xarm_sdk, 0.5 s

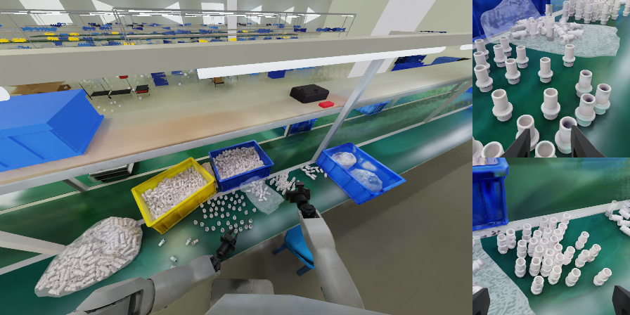R 600 -311 228, 89 -9 -44, -1 -99 17, 89. L 397 61 59, 83 -53 -20, -54 -84 0, 29. Base. Camera 157 61 980, 69 0 -72, 1 -100 1
right.set_servo_cartesian([600.0, -311.1, 228.2, 159.5, -61.8, 17.4])
right.set_gripper_position(840)
left.set_servo_cartesian([396.9, 61.5, 58.9, 179.9, -78.5, -32.5])
left.set_gripper_position(278)
base.move(0.0, 0.0, 0.0)

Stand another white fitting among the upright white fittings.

right.set_servo_cartesian([600.0, -311.4, 228.2, 159.7, -61.7, 17.2])
left.set_servo_cartesian([355.0, 121.4, 81.2, 189.7, -65.5, -45.6])
left.set_gripper_position(351)
